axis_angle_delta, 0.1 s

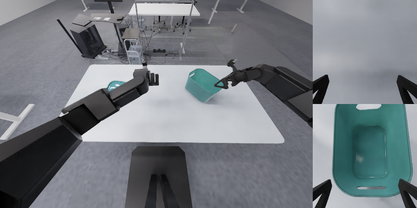R 634 -400 201, 40 37 -84, 58 -81 -8, 99. L 632 79 200, 54 -7 -84, 0 -100 9, 99. Base. Camera 218 25 629, 50 0 -87, 0 -100 0

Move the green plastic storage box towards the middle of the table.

right position: 0.0 0.0 0.0; rotation: 0.49 0.00 0.87 0.1
left position: 0.0 0.0 0.0; rotation: 0.07 -0.95 0.31 0.1
base: 1.0 -0.1 0.0
